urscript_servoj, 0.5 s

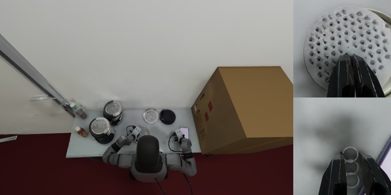R joints 6 -39 -8 -29 11 67 37, 210 -236 13, 44 22 -87, 44 -90 -1, 18. L joints -16 50 -20 -40 -66 68 24, 229 83 37, 49 -39 -78, -62 -78 0, 4. Camera -81 24 1197, 50 0 -87, 1 -100 1
servoj([0.0977, -0.6813, -0.1406, -0.5142, 0.1950, 1.1696, 0.6480]) # right
rq_move(197) # right
servoj([-0.2817, 0.8748, -0.3469, -0.6900, -1.1572, 1.1920, 0.4221]) # left
rq_move(242) # left

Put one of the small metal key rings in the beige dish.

servoj([0.0036, -0.6967, -0.1046, -0.6628, 0.2299, 1.3236, 0.6637]) # right
rq_move(211) # right
servoj([-0.2292, 0.8163, -0.4819, -0.6669, -1.0097, 1.1118, 0.4286]) # left
rq_move(204) # left
